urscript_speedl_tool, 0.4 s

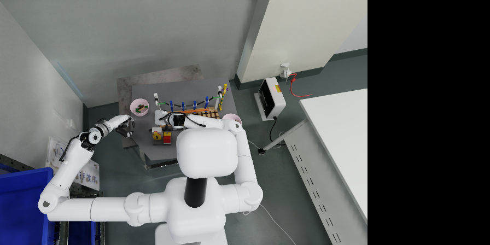R -126 1042 574, 21 97 12, -95 17 27, 90, tips -40 97 193, -38 201 201, -50 121 152, -70 125 143, -91 131 136. L -281 922 472, 64 76 -3, 5 0 100, 19, tips 22 101 201, 22 156 213, 33 118 159, 55 122 155, 77 127 151. Camera 1124, -2 88 48, 100 2 0

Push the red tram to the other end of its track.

speedl(in_tool([-0.016, 0.009, 0.020, 0.02, -0.03, -0.03]), a=5) # right
rq_move(1) # right
set_thumb([0.000, 0.000, 0.000]) # right
set_index([0.000, 0.000, 0.000]) # right
set_middle([0.000, 0.000, 0.000]) # right
set_ring([0.000, 0.000, 0.000]) # right
set_little([0.000, 0.000, 0.000]) # right
speedl(in_tool([0.000, 0.000, 0.000, 0.00, 0.00, 0.00]), a=5) # left
rq_move(191) # left
set_thumb([0.000, 0.000, 0.000]) # left
set_index([0.000, 0.000, 0.000]) # left
set_middle([0.000, 0.000, 0.000]) # left
set_ring([0.000, 0.000, 0.000]) # left
set_little([0.000, 0.000, 0.000]) # left
